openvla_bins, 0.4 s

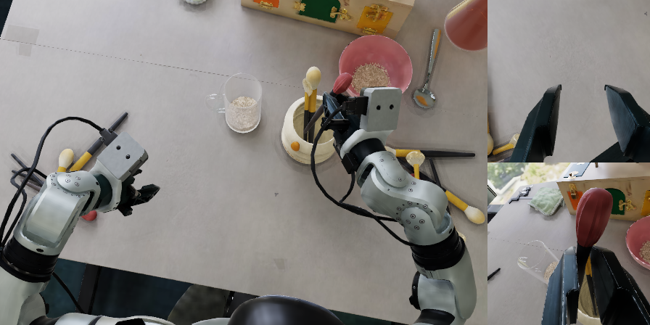R 130 -94 742, -31 -75 59, 92 -8 38, 10. L -155 29 802, 45 -11 89, 72 62 -29, 39. Camera 908, 0 -25 -97

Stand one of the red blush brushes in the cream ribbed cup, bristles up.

136 121 131 120 153 125 0 92 134 137 127 113 107 122
